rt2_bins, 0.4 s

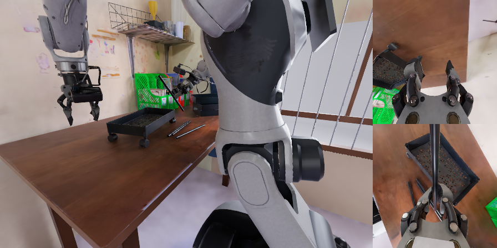R 358 -90 197, 46 65 -60, 88 -43 21, 11. L 394 366 171, 0 0 -100, 35 94 0, 56. Camera -145 604 317, 50 -81 -31, -85 -52 0

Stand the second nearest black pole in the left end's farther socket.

0 147 157 144 151 119 116 255 128 128 128 128 128 128 137
